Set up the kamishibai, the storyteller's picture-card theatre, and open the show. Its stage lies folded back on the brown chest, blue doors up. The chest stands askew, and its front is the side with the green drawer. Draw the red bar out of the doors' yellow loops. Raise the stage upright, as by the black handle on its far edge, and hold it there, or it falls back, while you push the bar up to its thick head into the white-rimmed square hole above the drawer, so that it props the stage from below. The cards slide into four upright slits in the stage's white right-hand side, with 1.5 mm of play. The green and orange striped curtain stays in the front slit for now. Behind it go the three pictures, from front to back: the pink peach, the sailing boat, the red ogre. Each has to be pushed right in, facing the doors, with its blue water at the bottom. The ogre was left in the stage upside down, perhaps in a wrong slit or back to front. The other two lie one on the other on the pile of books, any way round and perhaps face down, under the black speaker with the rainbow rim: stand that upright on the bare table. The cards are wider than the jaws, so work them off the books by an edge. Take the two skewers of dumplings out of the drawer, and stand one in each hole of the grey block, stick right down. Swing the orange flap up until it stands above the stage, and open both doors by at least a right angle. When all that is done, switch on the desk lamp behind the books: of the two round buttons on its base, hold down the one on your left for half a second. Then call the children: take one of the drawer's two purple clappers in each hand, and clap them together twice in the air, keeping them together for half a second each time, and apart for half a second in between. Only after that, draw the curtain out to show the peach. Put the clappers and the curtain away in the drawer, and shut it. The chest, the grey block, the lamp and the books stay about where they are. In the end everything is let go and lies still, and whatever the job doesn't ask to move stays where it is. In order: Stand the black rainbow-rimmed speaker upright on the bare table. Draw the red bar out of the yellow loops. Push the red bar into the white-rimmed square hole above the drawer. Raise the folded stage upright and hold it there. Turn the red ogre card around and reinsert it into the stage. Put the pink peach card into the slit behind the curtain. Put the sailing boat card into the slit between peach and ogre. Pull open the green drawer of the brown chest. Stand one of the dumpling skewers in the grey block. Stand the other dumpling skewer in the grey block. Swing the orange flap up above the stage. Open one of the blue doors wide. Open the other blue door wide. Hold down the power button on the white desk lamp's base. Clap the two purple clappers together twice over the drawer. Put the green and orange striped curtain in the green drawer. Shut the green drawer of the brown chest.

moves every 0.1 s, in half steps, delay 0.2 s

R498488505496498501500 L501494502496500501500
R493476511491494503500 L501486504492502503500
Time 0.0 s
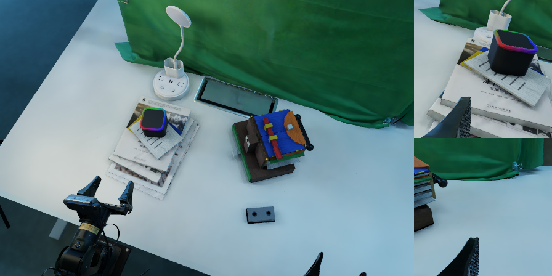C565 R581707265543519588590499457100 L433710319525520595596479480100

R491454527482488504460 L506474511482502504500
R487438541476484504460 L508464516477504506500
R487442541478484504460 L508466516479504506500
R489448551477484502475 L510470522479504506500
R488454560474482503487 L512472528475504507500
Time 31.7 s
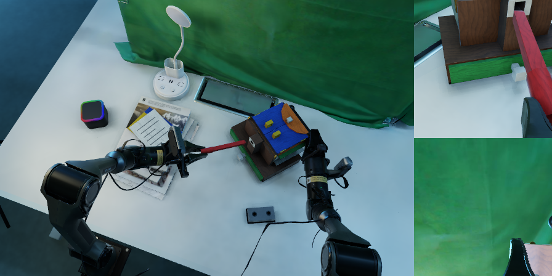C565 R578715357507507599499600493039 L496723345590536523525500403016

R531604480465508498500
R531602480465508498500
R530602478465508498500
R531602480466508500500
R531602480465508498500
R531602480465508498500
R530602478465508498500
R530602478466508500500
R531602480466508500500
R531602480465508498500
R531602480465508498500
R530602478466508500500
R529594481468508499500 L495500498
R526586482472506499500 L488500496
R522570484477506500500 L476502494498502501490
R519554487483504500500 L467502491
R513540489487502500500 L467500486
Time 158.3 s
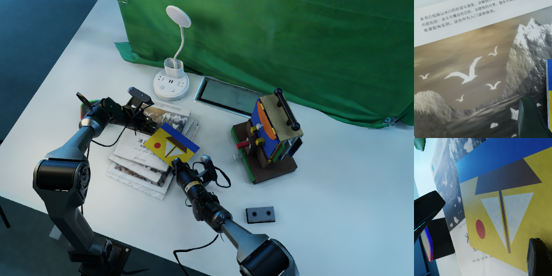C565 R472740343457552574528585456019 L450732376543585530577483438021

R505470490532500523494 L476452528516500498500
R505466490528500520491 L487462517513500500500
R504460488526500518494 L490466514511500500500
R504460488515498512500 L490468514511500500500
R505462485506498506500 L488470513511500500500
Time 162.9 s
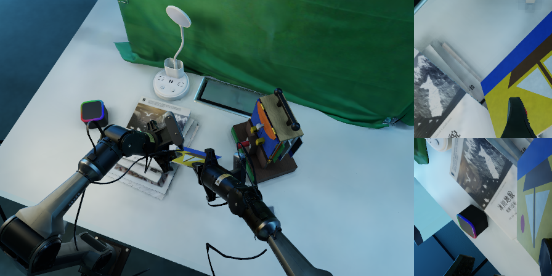C565 R489708329449564557501567425004 L477702337545585527534512407036

R519486453469496507498 L511502426520524503500
R519490453470496506498 L510500433520522501500
R512492455474496509498 L507500444517520500500
R505492462476496511498 L505502456515518499500
R503496467481496511498 L504502464513516500500
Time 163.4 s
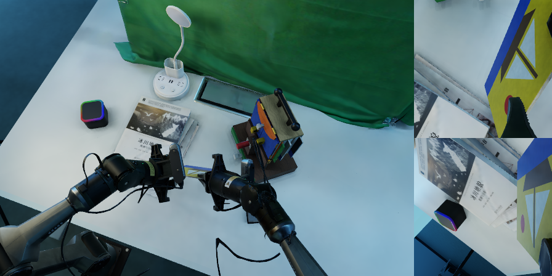C565 R493706320445572542502551414004 L478702320546584528516524404036

R504500469482496509498 L505502473512512498500
R503502473485496505498 L505500479510510498500
R503504478487496505498 L505502483508508497500
R503504478489496504498 L505500485508508497500
R503502480489496504498 L505502483508508497500
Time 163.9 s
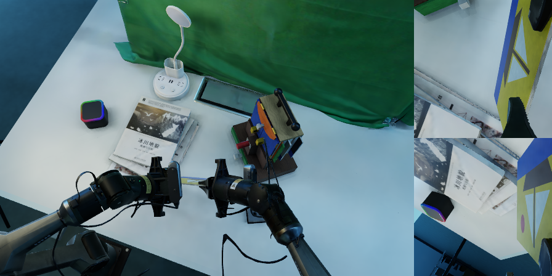C565 R494704314440572533501542409004 L478702312549582529506530405036

R503502478489496506498 L507502483508508497500
R501502480489498506498 L506502487508506497500
R502502487491498503498 L506500494506504498500
R501502491492500503498 L506500500
R502504495494500502498 L507500502
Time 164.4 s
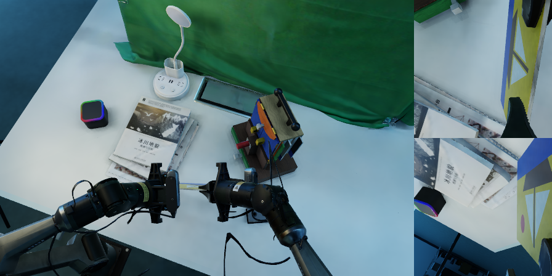C565 R494704311437572529502539408004 L478702309551581530502534406036

R501502497 L507500502
R501502497 L507500502
R501504497 L506500500
R501504497 L504500501
hold
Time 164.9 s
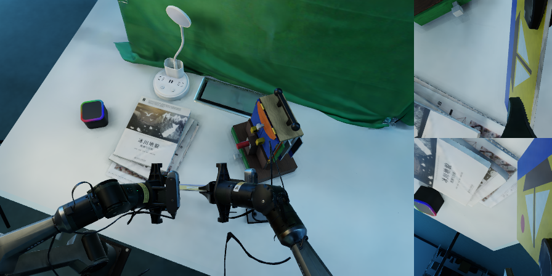C565 R494704311436572528502538408004 L478702309551580531502535406036

hold
hold
hold
hold
hold
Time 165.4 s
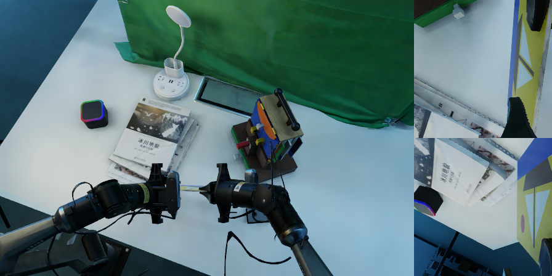C565 R494704310436572527502537407004 L478702309552580531502535406036

L505510502
L511518507
L514526510501498502500
L515528512
L514528510
L513522506501498502500
L510518505
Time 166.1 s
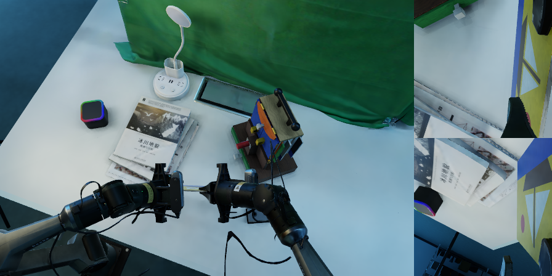C565 R494704310436572527502537407004 L480705310551580532502536407036

L508518505501500504500
L508516505
L508516505
L508514504
L505510502
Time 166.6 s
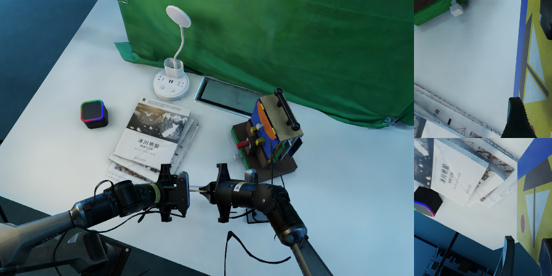C565 R494704310436572527502537407004 L483710312549581532502536407036

L501506502
hold
hold
L500502500501498502464
L500502500501498502464
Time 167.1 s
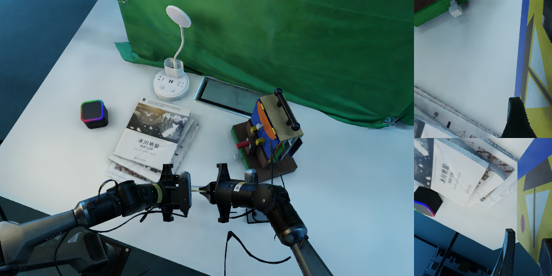C565 R494704310436572527502537407004 L484711312549581532502536407036

L500502500500500500479
hold
hold
hold
hold
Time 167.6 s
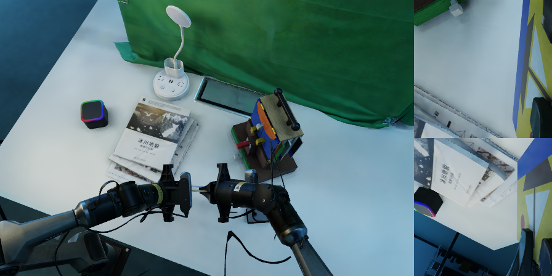C565 R494704310436572527502536407004 L484711312549581533502537407004

hold
hold
hold
hold
hold
hold
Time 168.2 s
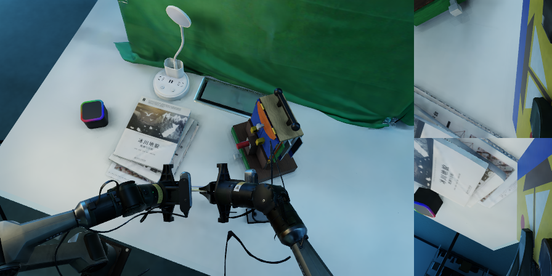C565 R494704310436572527502536407004 L484711312549581532502536407004

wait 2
R504494499500500500534
R506490498500500500534
R518476491500500500523 L501498502499496498497
R531460487 L501494504497492497497
R534450483504502501500 L505488509491482493497
R530448483507504502500 L509482514488476490497
R514458484511508507500 L513476519484468485497
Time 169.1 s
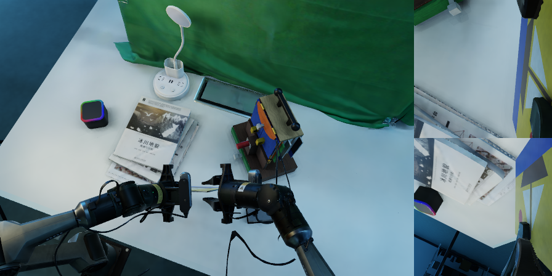C565 R497701309436572526502536407036 L483712312549581532502536407004

R501468485514512510500 L516474522479462484497
R495478487516516514500 L516474522477458483497
R490478491518520515500 L516474522474456482497
R489478498519520517500 L514474522474456482497
R491478503518520515500 L514474522474458482497
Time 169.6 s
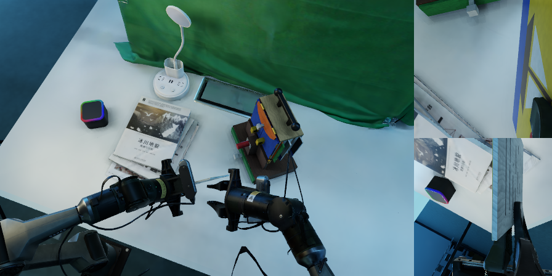C565 R499694305434566535495542409036 L487707315550579534526524406004

R492476513518522515500 L514474521474458482497
R492476520520522514500 L514474521476458481497
R495476523519524512500 L514474521476458481497
R498476524517524513500 L513474523475458479497
R502476523517524511500 L513474523476458481497
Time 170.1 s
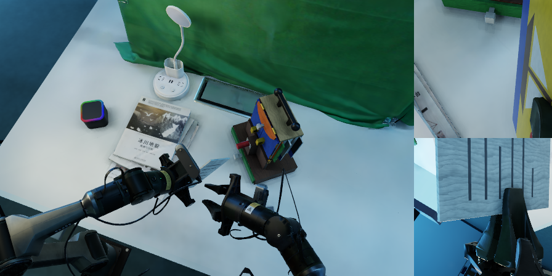C565 R497691306434555550479550416036 L490702320550578536553505416004

R506478521515526512500 L513474523474460482497
R511480519514526510500 L512474521474460480497
R516482520514528510500 L512474521474460480497
R519484519512528510500 L512476521474458480497
R523484517512528510500 L512476521474460480497
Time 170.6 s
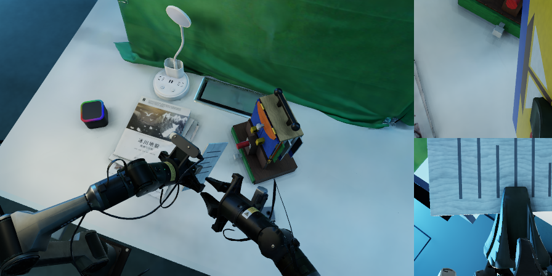C565 R497688309439546565464557426036 L492698324551577538573484434004

R526486514512530509500 L512476521475460479497
R530488513512530509500 L512474521475460479497
R533490509509530507500 L512474521475460479497
R537492508508530505500 L510476522474460480497
R541494507509530501500 L510476522473460478497
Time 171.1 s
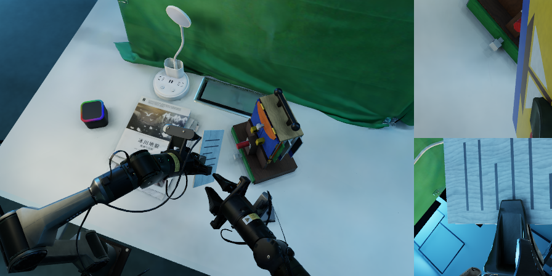C565 R501688312450538577449559438036 L495693329551576539584464460004

R543498506508530499500 L510476522473460478497
R540498511508530499500 L509476520475462477497
R537500514508530499500 L509476520475462477497
R531500516508530497500 L509476520475464479497
R528506518504528499500 L509478518476466481497
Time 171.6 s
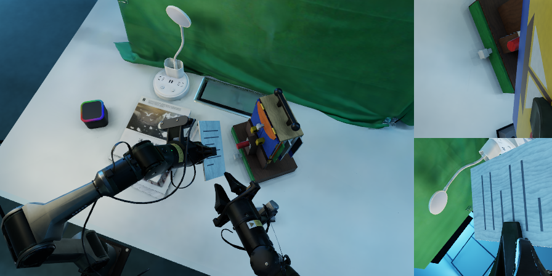C565 R508688313465534587437561451036 L497689333552575541584447491004

R521508516501522497500 L507482514482472485497
R516506515503520497500 L504484511483476487497
R514500514505518496500 L504486511485478488497
R514498514505518496500 L505486513485478488497
R510494511504514499500 L503488509488484491497
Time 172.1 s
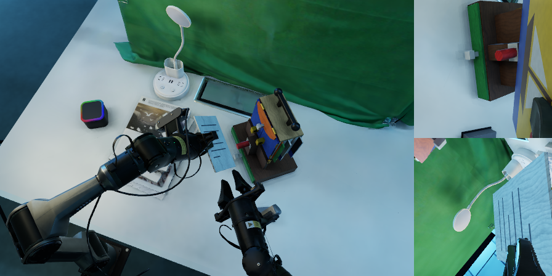C565 R512690316480534592432562462036 L499686336552574541577438515004

R509496507504512499500 L501490508491486493497
R507496508506510498500 L500490506491488493497
R505494507504508499500 L499492504494490494497
R504494505504506499500 L501494504495494498497
R501492504 L501494502
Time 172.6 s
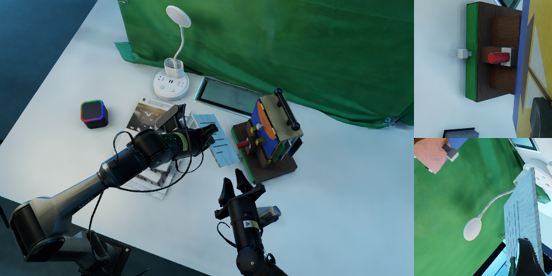C565 R514690317487533594430564468036 L500684338553574542571434527004

R499492504 L501494502
R499494504 L498496501
R499494504 L498496501
R501494504
R501494502
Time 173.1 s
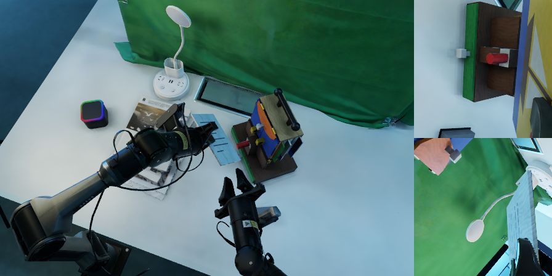C565 R515690317489533594430564469036 L500684339552574542570434529004

R498496501
hold
hold
hold
hold
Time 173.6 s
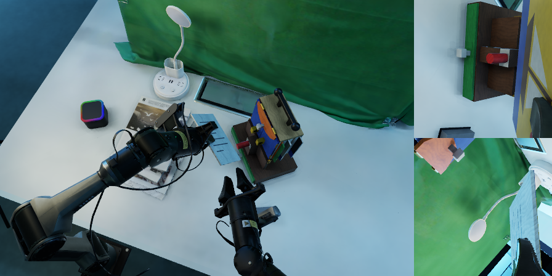C565 R515690317490532594430565470036 L500684339552574542570435530004

R500502511
R497504522
R494506532
R494508536
R493510532
R492510526
R496508518
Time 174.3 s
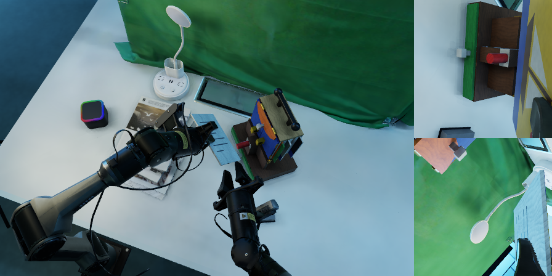C565 R514690322491531595430565472036 L500684339552574542570435530004

R495506515
R495506517
R495508517
R495508517
R496506512
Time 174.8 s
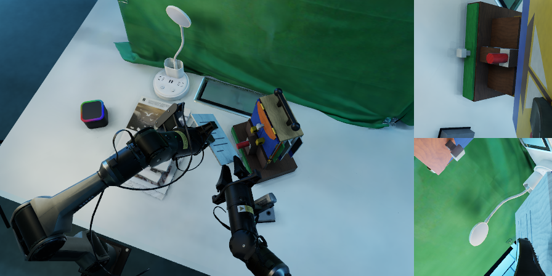C565 R513691326490531595430565471036 L500684339552574542570435530004

R496506508
R497504503
R499504503
hold
R498504501501498502465
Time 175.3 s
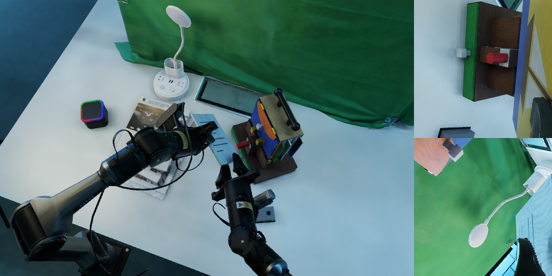C565 R513692328490531595430565471036 L500684339552574542570435530004

R498502501501498502465
R500502500500498500480
R502504499
R504504499
R503504497
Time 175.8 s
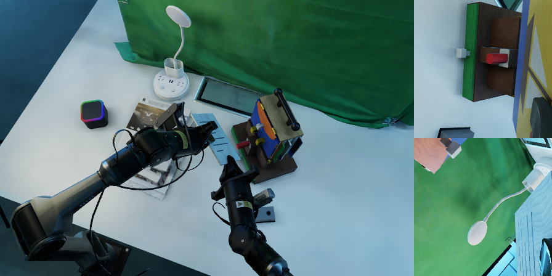C565 R512692329489531595430565471004 L500684339552574542569435530004

R503504497
R504504499
R504502499
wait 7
L497494499502500499533
L494492496502500499533
R505498496499500503498 L483476489500500500523
R505492492499498504498 L474466480500500500505
R528498477493498511498 L470470487506500504500
R548504462488498515498 L471478498509502507500
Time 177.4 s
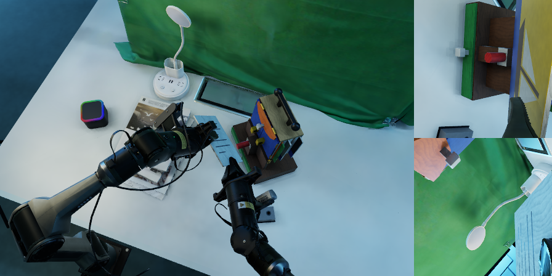C565 R514694328489532594430565470004 L499682338553574542569434530035

R546504462488498515498 L479490506511502507500
R546506458488498515498 L486506520517504511500
R549510453487496517498 L491518533522504513500
R555512446485496518498 L495530544525506516500
R537508461490496514498 L496526537520506514500
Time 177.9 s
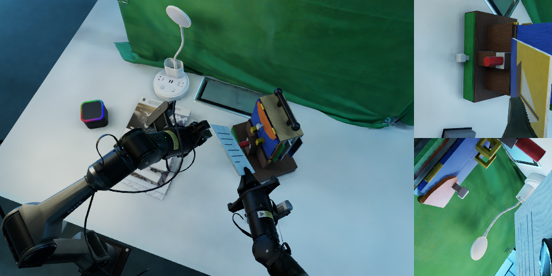C565 R525695321486539591425557465004 L495678338551572546571434525035

R534508460492496513498 L500532536521508516500
R539510454492498513498 L501538538523510517500
R548514444489498517498 L502544542526510518500
R532508459493496511498 L503536533520508514500
R529510458492496513498 L503534531518510515500
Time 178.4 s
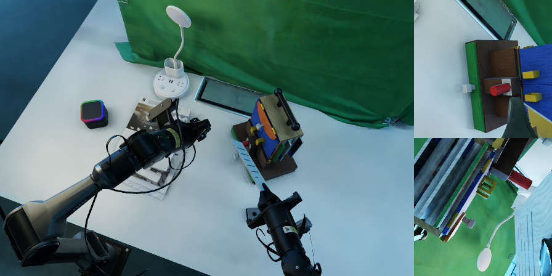C565 R536699311482544588419545461004 L494682345548568555577437512035

R534512452492498513498 L505536530521512516500
R543518442491500516498 L505542532524516519500
R525512457493498511498 L504536524519512517500
R526516459492500513498 L506538523519516519500
R535518455490502519498 L506544523522518520500
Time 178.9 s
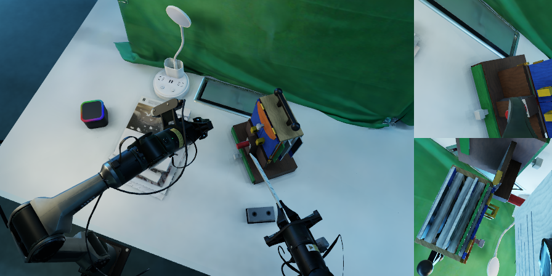C565 R546703300479548585414533460004 L494687351546564561582442498035

R534516460491504516498 L507542521522518520500
R538512476490502520498 L511550517525524521500
R550510492490504525498 L512554517525528523500
R562504512490506531498 L517558513525532523500
R565496532493504534498 L520560510525532523500
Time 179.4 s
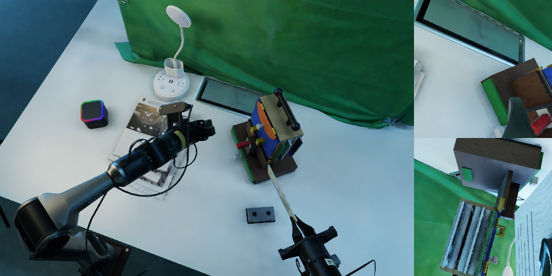C565 R556707292479552583409520464004 L496694355547560565586453481035

R554488538498502529498 L517550505519528519500
R544486546502502525498 L525552504519530519500
R535490551504502522498 L532558506520534520500
R521488548504500516498 L538568505521540522500
R508488540505498509498 L540574500521544522500
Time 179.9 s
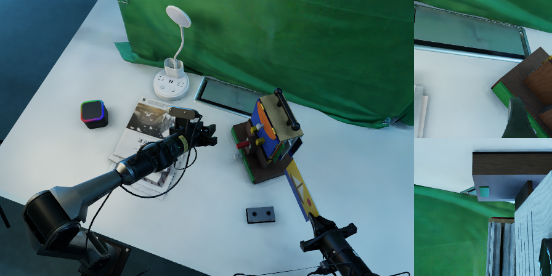C565 R568710297473553580405498469004 L499703358553556564585468458035

R499486526506498504498 L540578494520546520500
R496488518505498502498 L540580488519546519500
R498488513 L538582482517546517500
R500488513 L536582476516546514500
R500490513 L532580469512546510500
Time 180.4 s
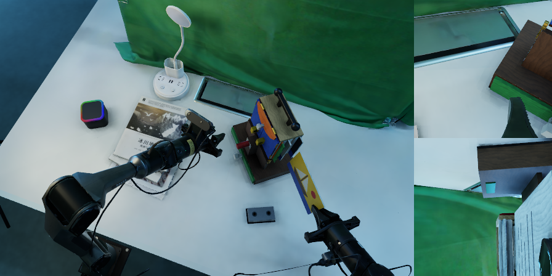C565 R570710301471551581405493470004 L507716358563555554571487431035

R500490513 L526576465512544510500
R500492511 L519562470509534507500
R500494506 L514552469506528506500
R499496504 L509544473504524505500
L508542474501522504500
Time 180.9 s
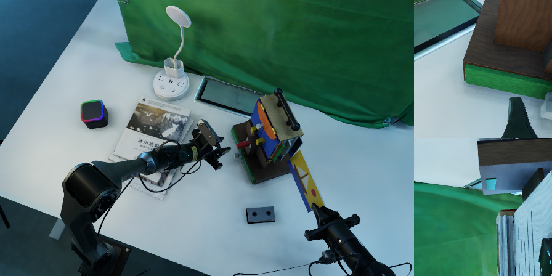C565 R570709302471550581405493470004 L512729354573555541550497414035

L506538475501520504500
L505534477501516504500
L503530480501514502500
L501528480499512503500
L501528480499512503500
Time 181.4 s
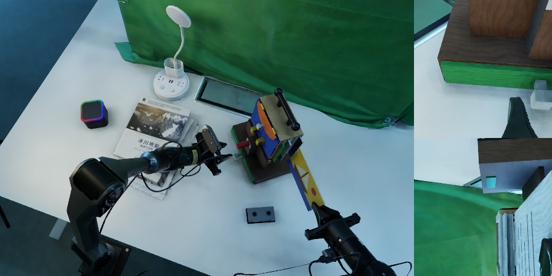C565 R570709303470550582405493469004 L514734350577554533539500408035

L501530478499512503500
L500528481499510503500
L498522484499508503500
L497518486497506503500
L498516488
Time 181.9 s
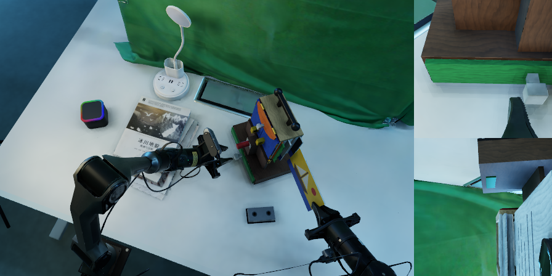C565 R570709303470550582405493469004 L515736349579554529534501406035

L498516490
L497514492
L497510492
L498508494
L499504496
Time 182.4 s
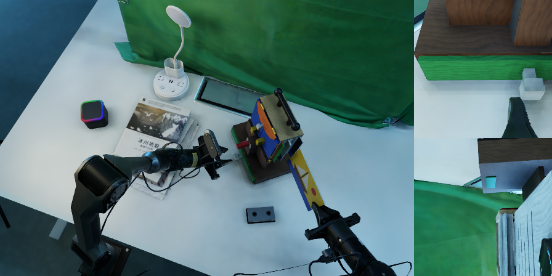C565 R570708303470550582405493469004 L515738348579555527531501405035

hold
hold
hold
R497498503
R495496508502498499498
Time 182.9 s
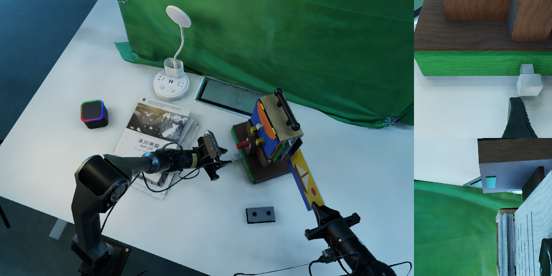C565 R570708303470550582405493469004 L515738347579555526531500405035

R494494513504498499498
R500496511
R500498513
R500500513
R500500513
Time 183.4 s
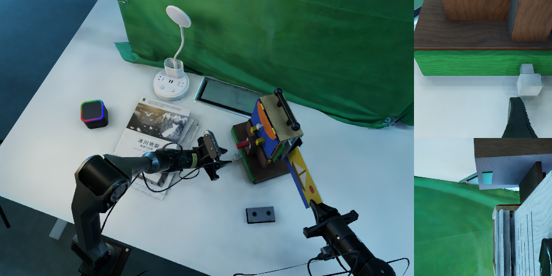C565 R569708304469548582406494468004 L514738347579555526531500405035

R502500510
R501500508
R502502506
R504502505
R503502503
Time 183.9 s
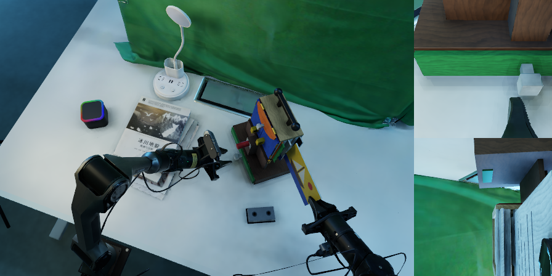C565 R568707306469548582406494468004 L514738347579555526531500405035

R503500503
R503500503
R503500503
hold
R501500504
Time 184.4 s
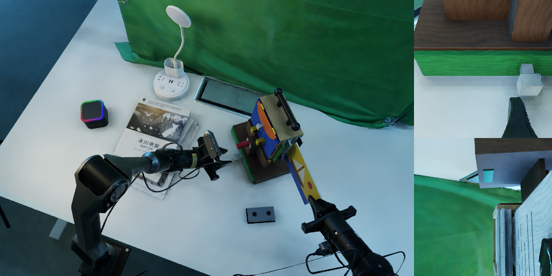C565 R568708307469548582405494468004 L514738347579555526531500405035

hold
R499500504
R499500504
R498500505
hold
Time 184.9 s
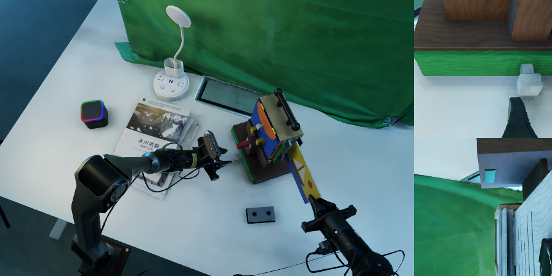C565 R568708307470549582405494468004 L514738347579555526531500405035

R501500504
R503500503
R501500504
hold
R496498501
